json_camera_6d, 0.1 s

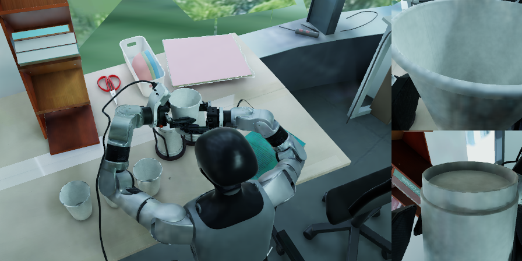R -32 -35 1110, -100 1 0, 0 67 -74, 82. L -24 -54 1093, 91 -12 40, 39 61 -69, 77. Camera 1117, 1 -63 -77
{"right": {"position": [-0.032, -0.035, 1.110], "rotation": [0.009, 0.742, 0.670, 0.001, 0.670, -0.742], "gripper": 0.082}, "left": {"position": [-0.024, -0.054, 1.093], "rotation": [0.163, -0.783, -0.601, 0.385, 0.611, -0.691], "gripper": 0.077}}

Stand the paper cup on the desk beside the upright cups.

{"right": {"position": [-0.032, -0.035, 1.110], "rotation": [0.009, 0.742, 0.670, 0.002, 0.670, -0.742], "gripper": 0.084}, "left": {"position": [-0.055, -0.052, 1.092], "rotation": [0.163, -0.779, -0.605, 0.390, 0.614, -0.686], "gripper": 0.071}}
